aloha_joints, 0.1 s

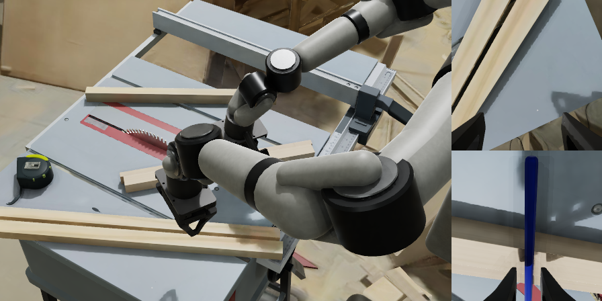R joints -55 5 -76 -81 -40 6 -76, 437 108 48, 14 -5 -99, 43 90 2, 16. L joints -60 83 -69 -109 -12 -6 -65, 366 337 130, 0 0 -100, -91 41 0, 52. Camera -40 770 931, 41 -55 -73, -79 -61 1
[-1.042, 1.456, -1.204, -1.911, -0.216, -0.113, -1.127, 0.58, -0.969, 0.095, -1.320, -1.419, -0.706, 0.110, -1.331, 0.18]

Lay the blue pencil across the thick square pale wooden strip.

[-1.042, 1.456, -1.204, -1.911, -0.216, -0.113, -1.127, 0.58, -1.046, 0.194, -1.318, -1.594, -0.637, 0.163, -1.386, 0.20]
